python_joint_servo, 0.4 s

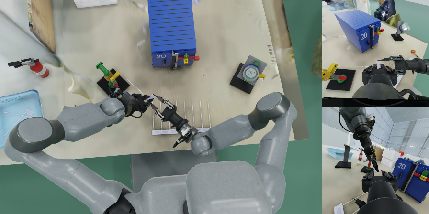R joints 5 62 -104 107 43 20 65, 433 101 119, 75 65 -13, 66 -69 29, 37. L joints 124 44 -55 -115 -100 5 -4, 434 108 125, 35 -52 -78, -74 -67 12, 19. Camera 109 85 1492, 20 -1 -98, -8 -100 0
right.servo_j([0.080, 1.082, -1.808, 1.864, 0.748, 0.350, 1.126])
right.gripper.move(0.037)
left.servo_j([2.158, 0.777, -0.960, -2.004, -1.753, 0.083, -0.061])
left.gripper.move(0.019)

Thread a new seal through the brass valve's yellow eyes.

right.servo_j([0.078, 1.085, -1.807, 1.865, 0.749, 0.348, 1.127])
right.gripper.move(0.000)
left.gripper.move(0.033)
